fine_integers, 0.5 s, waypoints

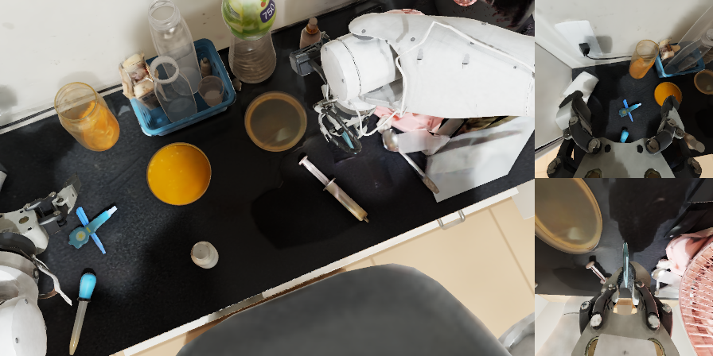R 415 -238 48, 0 1 -100, 5 -100 -1, 8. L 457 234 200, 80 -15 -58, -16 -99 3, 120. Camera 185 -6 887, 23 -9 -97, -38 -93 0
41502,-23808,4755,-31351,-792,56,762,45652,23384,20033,26982,-1864,13867,12020

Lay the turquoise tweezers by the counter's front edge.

38477,-20467,4899,-28537,-13085,94,0,45652,23384,20033,26982,-1864,13867,12020
